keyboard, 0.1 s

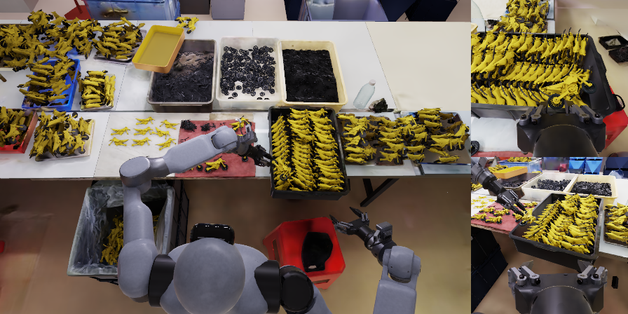R 421 1068 365, -28 59 75, 94 1 34, 90. L 182 1137 620, 73 69 1, 5 -3 -100, 33. Camera 1274, 1 87 49, 100 -1 0

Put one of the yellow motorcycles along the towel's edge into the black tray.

L> d18 s8 i1 e1 x15
